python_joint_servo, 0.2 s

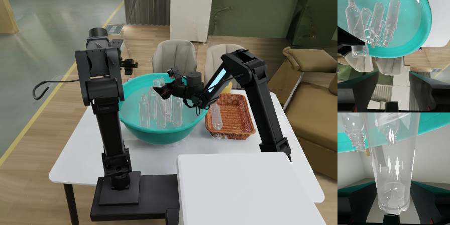R joints 34 127 64 55 -21 6, 436 120 281, 56 82 -14, -80 58 18, 49. L joints 12 80 67 -35 25 17, 384 261 388, 67 -28 -68, 29 95 -11, 55. Camera -466 128 847, 78 -5 -62, -5 -100 1
right.servo_j([0.590, 2.210, 1.109, 0.953, -0.373, 0.108])
right.gripper.move(0.049)
left.servo_j([0.214, 1.393, 1.165, -0.606, 0.430, 0.290])
left.gripper.move(0.055)

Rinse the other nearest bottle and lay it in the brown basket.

right.servo_j([0.574, 2.128, 1.141, 0.818, -0.393, 0.109])
right.gripper.move(0.008)
left.servo_j([0.214, 1.394, 1.166, -0.607, 0.430, 0.290])
left.gripper.move(0.056)
